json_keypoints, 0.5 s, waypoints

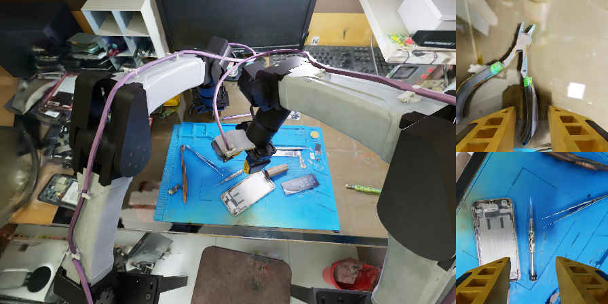R 300 -1 67, -23 36 -91, 84 54 0, 43. L 512 100 13, 33 5 -94, 18 -98 1, 29. Camera 59 3 546, 48 6 -87, 7 -100 -3
{"right": {"points": [327.5, -43.7, 175.7, 273.8, -18.1, 66.9, 326.3, 16.0, 67.0]}, "left": {"points": [472.8, 93.8, 126.2, 516.7, 75.9, 13.3, 507.8, 123.8, 12.8]}}

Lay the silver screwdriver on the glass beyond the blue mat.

{"right": {"points": [319.5, -26.3, 147.0, 272.7, 3.2, 38.2, 310.2, 28.6, 38.3]}, "left": {"points": [465.7, 93.6, 161.2, 509.5, 76.9, 48.0, 500.4, 125.5, 48.1]}}
